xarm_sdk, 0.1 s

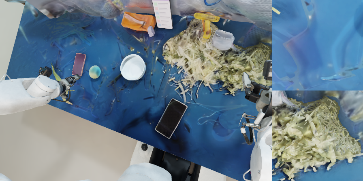R 463 -245 240, 82 11 -56, 14 -99 0, 120. L 274 538 104, 16 34 -93, 87 -50 -4, 109. Camera 333 -126 775, 0 41 -91, 26 -88 -40
right.set_servo_cartesian([463.4, -245.1, 240.4, 179.6, -56.2, 8.4])
right.set_gripper_position(850)
left.set_servo_cartesian([273.9, 537.6, 104.3, -177.8, -21.7, 59.3])
left.set_gripper_position(774)

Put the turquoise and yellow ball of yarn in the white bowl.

left.set_servo_cartesian([298.0, 523.8, 104.4, -178.0, -20.1, 49.8])
left.set_gripper_position(780)
